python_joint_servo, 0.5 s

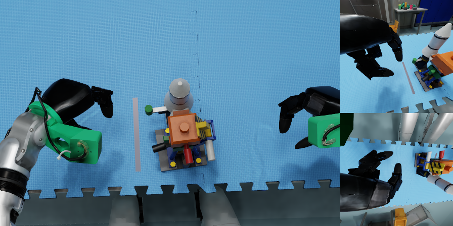R joints -53 -77 72 32 35 -30 31, 277 -216 175, -43 47 -77, 81 57 -11, 30, tips -3 64 134, -4 101 132, -43 38 56. L joints -56 63 -60 25 -12 -21 -18, 335 147 160, -16 -28 -95, -74 67 -8, 34, tips 10 -65 134, 8 -104 135, -37 -38 67. Camera 79 29 1040, 29 -2 -96, -7 -100 0
right.servo_j([-0.933, -1.340, 1.258, 0.559, 0.611, -0.527, 0.545])
right.gripper.move(0.030)
right.move_thumb(-0.003, 0.064, 0.134)
right.move_index(-0.004, 0.101, 0.132)
right.move_middle(-0.043, 0.038, 0.056)
left.servo_j([-0.983, 1.096, -1.049, 0.440, -0.207, -0.364, -0.306])
left.gripper.move(0.034)
left.move_thumb(0.010, -0.065, 0.134)
left.move_index(0.008, -0.104, 0.135)
left.move_middle(-0.037, -0.038, 0.067)

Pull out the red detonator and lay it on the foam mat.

right.servo_j([-0.965, -1.269, 1.280, 0.586, 0.733, -0.276, 0.699])
right.gripper.move(0.037)
right.move_index(-0.003, 0.100, 0.132)
left.servo_j([-0.930, 1.203, -0.984, 0.679, -0.332, -0.861, -0.459])
left.gripper.move(0.041)
left.move_index(0.008, -0.103, 0.135)
